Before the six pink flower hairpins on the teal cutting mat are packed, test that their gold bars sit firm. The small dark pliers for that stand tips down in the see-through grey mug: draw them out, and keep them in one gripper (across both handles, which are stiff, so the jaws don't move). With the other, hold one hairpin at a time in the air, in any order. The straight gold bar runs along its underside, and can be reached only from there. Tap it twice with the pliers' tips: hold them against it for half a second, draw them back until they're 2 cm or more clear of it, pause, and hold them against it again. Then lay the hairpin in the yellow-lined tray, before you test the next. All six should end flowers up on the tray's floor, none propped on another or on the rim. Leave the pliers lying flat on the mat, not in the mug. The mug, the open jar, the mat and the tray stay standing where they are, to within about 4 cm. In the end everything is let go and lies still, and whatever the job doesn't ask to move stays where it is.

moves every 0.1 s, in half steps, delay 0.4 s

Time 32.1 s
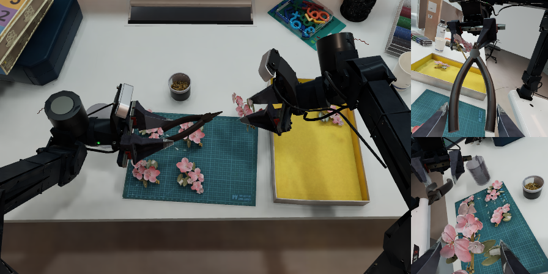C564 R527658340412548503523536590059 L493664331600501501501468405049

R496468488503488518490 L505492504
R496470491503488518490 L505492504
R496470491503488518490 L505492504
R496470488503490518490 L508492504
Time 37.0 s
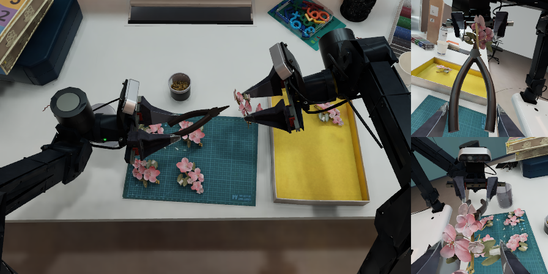C564 R525649336405530490499531595059 L494662332600501503503471404049

L499504496
L499504496
L512498499
L521494502
L525492506
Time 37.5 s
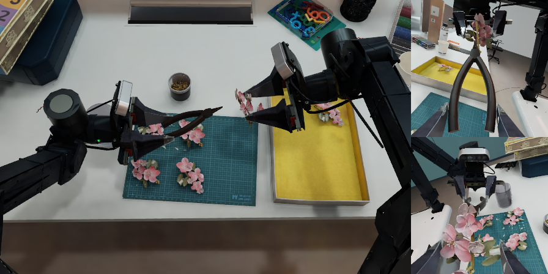C564 R525649337405530490500531595059 L492662332600500503503471404049

L513496508
L510498507
L512498506
L515496506
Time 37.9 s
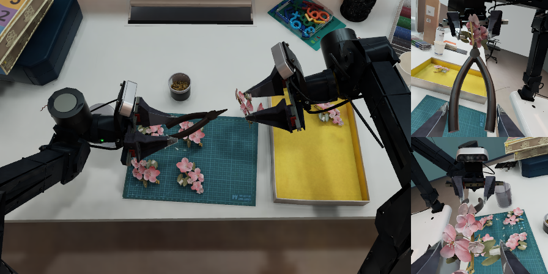C564 R526649337405530490500531595059 L496661331600500500500472404049

L514496509
L510498507
L508500507
L508500507
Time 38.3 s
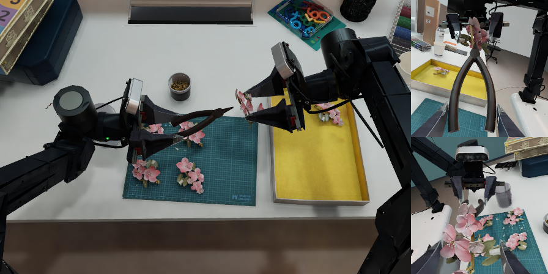C564 R526649337405530490500531595059 L498660332600500501501472404049

L506500505
L504500505
L501502504
L501502504
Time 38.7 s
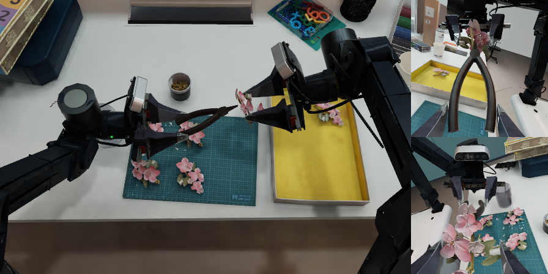C564 R526649337405530490500531595059 L499659332600500501501472404049

L501502504
L501500504
L501500504
hold
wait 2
